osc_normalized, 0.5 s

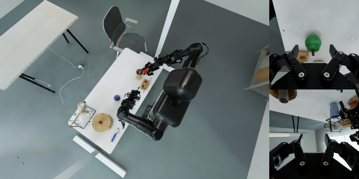R 337 -216 280, 61 61 -51, -66 74 10, 57. L 309 4 84, 11 -41 -91, 97 22 2, 80. Camera 147 261 1297, 16 -25 -95, -85 -53 0

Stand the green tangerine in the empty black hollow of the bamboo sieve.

[0.000, 0.000, 0.000, 0.000, 0.000, 0.000, -0.31, 0.006, -0.094, -0.016, -0.004, 0.018, 0.050, -0.83]
